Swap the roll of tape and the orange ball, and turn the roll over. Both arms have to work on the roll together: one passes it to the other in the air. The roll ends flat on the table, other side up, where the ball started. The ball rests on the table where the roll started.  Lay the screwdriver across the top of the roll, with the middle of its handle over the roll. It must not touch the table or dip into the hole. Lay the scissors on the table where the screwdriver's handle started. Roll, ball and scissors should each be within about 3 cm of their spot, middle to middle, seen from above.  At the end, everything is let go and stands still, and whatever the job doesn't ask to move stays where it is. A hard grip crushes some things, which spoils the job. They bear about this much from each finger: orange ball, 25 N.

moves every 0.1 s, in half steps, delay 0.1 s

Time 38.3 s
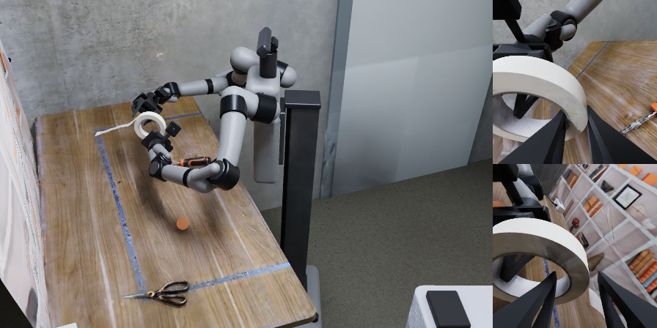C534 R402752693478514403428431506048e492751777 L419767694494514599572570495022e483739590

R501500488
R501500490502498500460
R502500494502498500460
R502500494502498500466
R502500496502498500477
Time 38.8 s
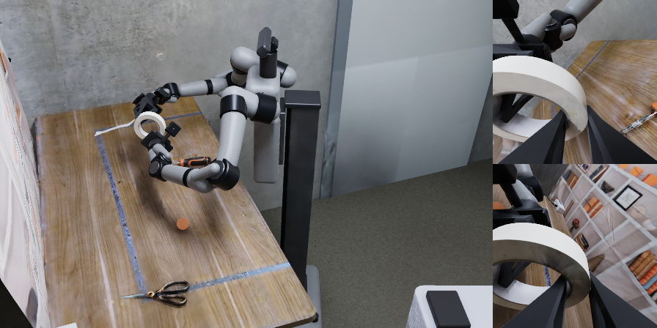C534 R402752692479514403428431506024e492751777 L419767694493514599571570495022e483740590

R502500496502498500478
R500500496502500500478
L502500500500500500526
L502500500500502500526
L502500500500500500520
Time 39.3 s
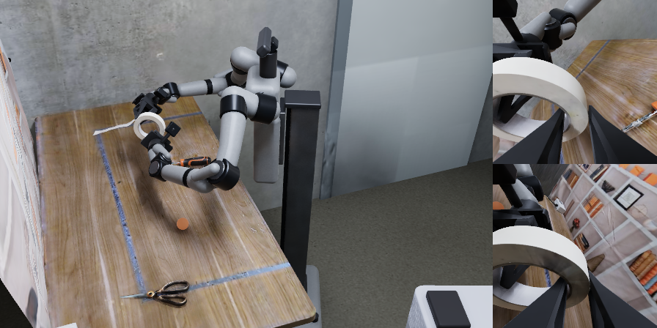C534 R402752691479515403428431506023e491751777 L419767694493515599571570495044e483739590

hold
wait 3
R501500510 L501500490
R502500522 L498500478
R502502530 L498500470500500500506
R500500534 L496502470500500500506
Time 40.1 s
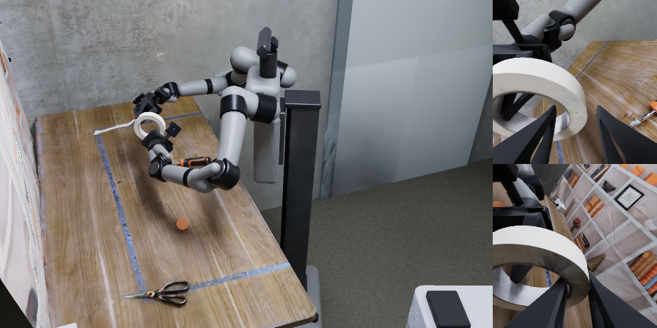C534 R402751693479515403428431505023e492751778 L420767692494514599571570495049e484739590

R502504528 L494504470
R502504522 L494506476
R499504520 L497506480
R497504520 L497506482498500498512
R497504520 L497506482498500498512
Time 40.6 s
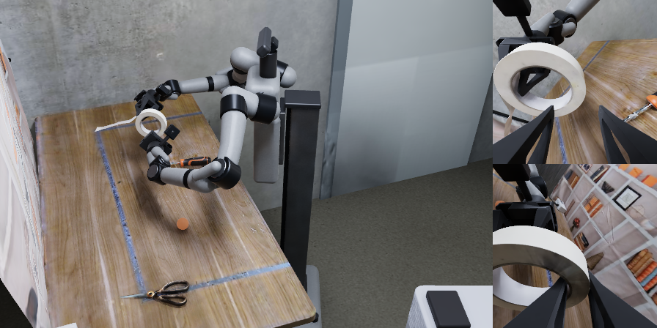C534 R403751697479515403428430505023e493749779 L419766688494513599571570495056e484737589

R497504518 L497506482498500498508
R499502516 L497504482
R499502516 L497504484
R499504514 L495504488
R499504510 L497504492
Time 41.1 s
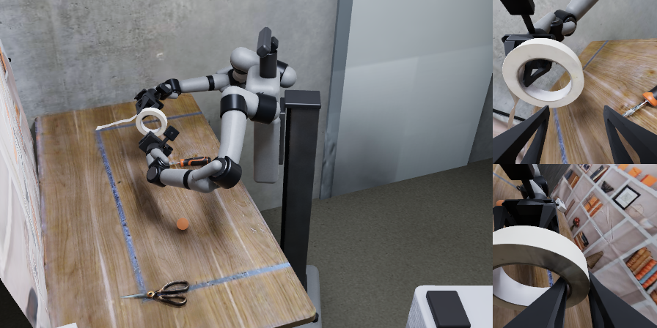C534 R403751699479515403428430505023e494749780 L419767686494514599572570495063e485736588

R499504508 L498504494
R499502508 L498504494
R499502508 L498502494
R498502506 L500502496
hold
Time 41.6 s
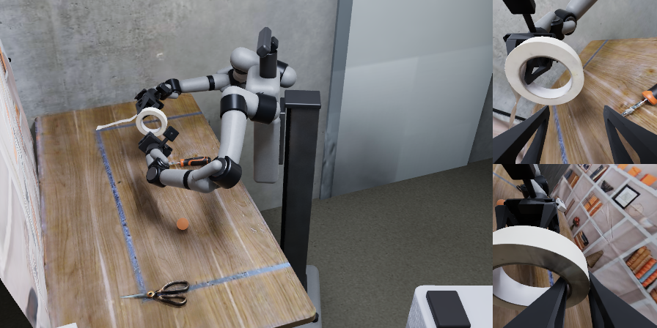C534 R403751700479515403428431505023e494748780 L418767685494514599572570495063e485736588

hold
hold
R498504502504500504490e496492502
R493516509519498511490e487468509
R487532521537496519490e477436516
R481534543550494526490e474406522
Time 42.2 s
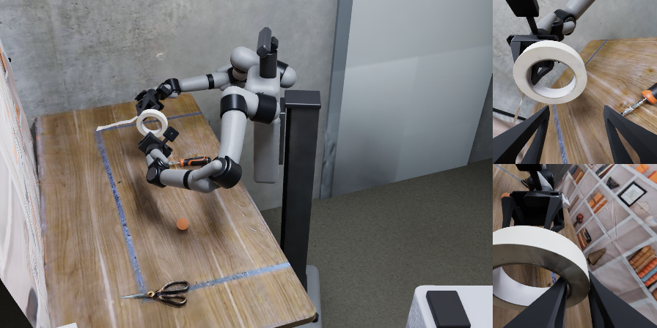C534 R402756702480525405432427495023e493742782 L418767685494514599572570494063e485736588

R481532572556494530490e479388522
R485530595560494530490e489384519
R492520607556494526490e501392514
R495508599546494521490e505412508
R495498569529498514490e506442504
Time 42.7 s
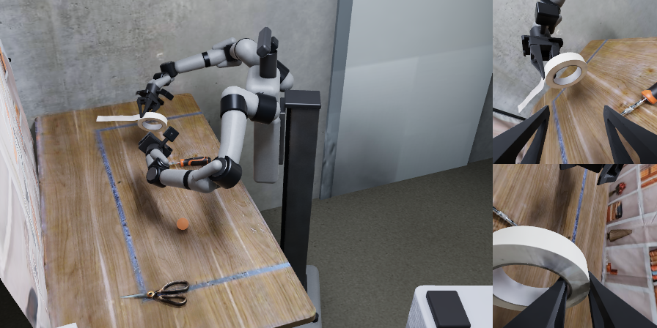C534 R401765723477561424449426456023e490721786 L418767685494514599572570494063e485736588

R496494528513500507490e504474502
R498496504
R502500496
R502500496
R500500496
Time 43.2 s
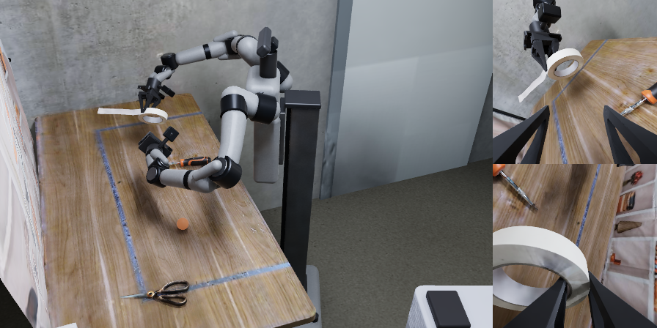C534 R400765728475565428450428452023e491715786 L418767685494514599572570494063e485736588

hold
hold
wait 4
L502502506498502500500e498500502
L510510525490510501500e489500509
L522520551478520502500e475500518
